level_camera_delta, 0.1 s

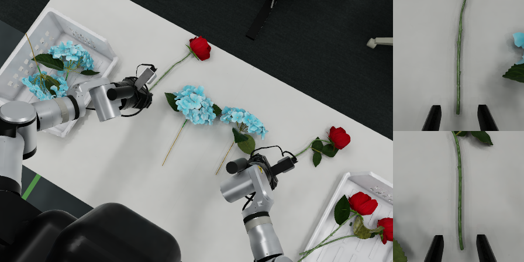R 238 1196 104, 45 87 23, 45 0 -89, 42. L -188 1196 383, 34 86 38, 75 0 -67, 46. Camera 1244, 0 98 20, 100 0 0

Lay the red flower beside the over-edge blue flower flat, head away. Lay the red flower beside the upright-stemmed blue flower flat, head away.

R505511503500500500490 L503511504500501500490
